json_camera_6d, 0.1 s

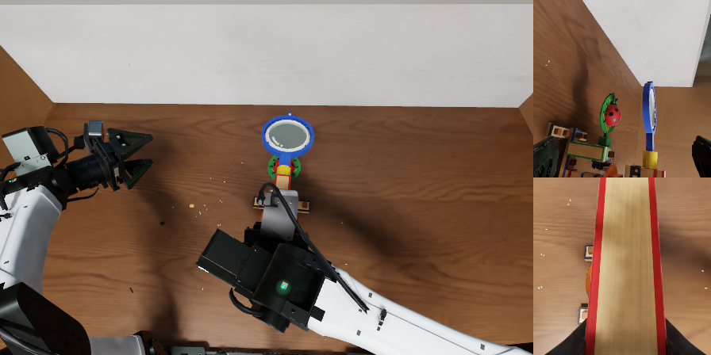R 22 96 547, 9 -26 96, 99 9 -7, 31. L -253 -56 611, 72 -40 57, 30 -56 -77, 79. Camera 754, -2 -49 -87
{"right": {"position": [0.022, 0.096, 0.547], "rotation": [0.070, -0.961, -0.266, 0.993, 0.092, -0.072], "gripper": 0.031}, "left": {"position": [-0.253, -0.056, 0.611], "rotation": [-0.624, -0.728, 0.284, 0.302, -0.560, -0.771], "gripper": 0.079}}

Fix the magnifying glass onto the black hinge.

{"right": {"position": [0.021, 0.096, 0.547], "rotation": [0.070, -0.961, -0.268, 0.993, 0.093, -0.073], "gripper": 0.000}, "left": {"position": [-0.253, -0.056, 0.611], "rotation": [-0.624, -0.727, 0.286, 0.301, -0.562, -0.771], "gripper": 0.080}}
